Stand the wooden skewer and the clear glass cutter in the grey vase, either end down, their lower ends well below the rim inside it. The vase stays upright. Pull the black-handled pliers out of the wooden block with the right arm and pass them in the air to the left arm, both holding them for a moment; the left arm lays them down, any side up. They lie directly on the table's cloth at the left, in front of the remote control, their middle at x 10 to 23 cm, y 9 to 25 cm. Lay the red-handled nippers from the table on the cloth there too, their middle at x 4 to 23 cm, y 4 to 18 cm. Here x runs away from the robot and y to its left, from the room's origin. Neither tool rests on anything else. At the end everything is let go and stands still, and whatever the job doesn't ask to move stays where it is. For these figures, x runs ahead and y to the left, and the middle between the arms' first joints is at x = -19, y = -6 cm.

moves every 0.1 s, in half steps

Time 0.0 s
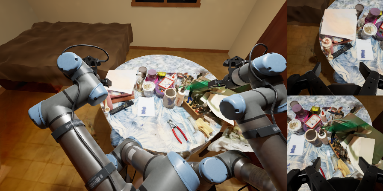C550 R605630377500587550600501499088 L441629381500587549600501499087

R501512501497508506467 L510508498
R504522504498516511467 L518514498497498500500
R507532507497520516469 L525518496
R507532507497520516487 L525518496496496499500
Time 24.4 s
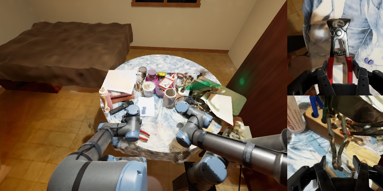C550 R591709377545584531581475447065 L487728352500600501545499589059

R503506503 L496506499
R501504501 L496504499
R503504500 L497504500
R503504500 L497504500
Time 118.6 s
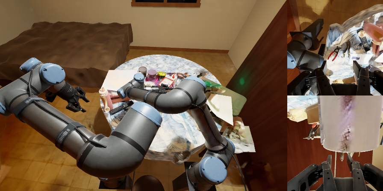C550 R562684419600505497503496600040 L421647357538592500499500600063

R477482501
R467476500
R455464503
R451458501
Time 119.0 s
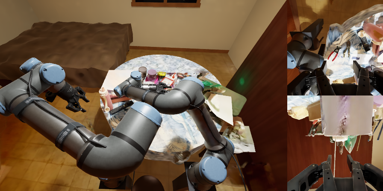C550 R556678420600505497503496600040 L421647357538592500499500600063

R442452502
R438448501
R435446501
R436446502
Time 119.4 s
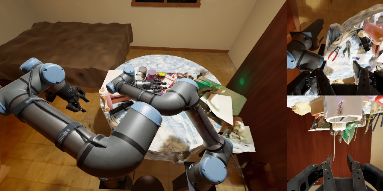C550 R544668420600505497503496600040 L421647357538592500499500600063

R460468502
R483488501
hold
hold
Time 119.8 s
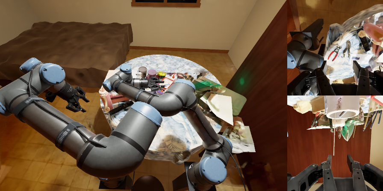C550 R541665420600505497503496600040 L421647357538592500499500600063

hold
hold
hold
hold
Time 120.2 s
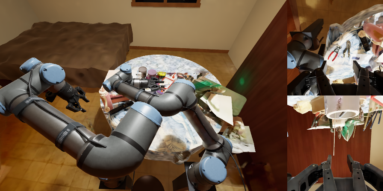C550 R541665420600505497503496600040 L421647357538592500499500600063

hold
hold
hold
hold
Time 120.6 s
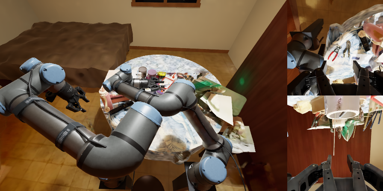C550 R541665420600505497503496600040 L421647357538592500499500600063

hold
hold
hold
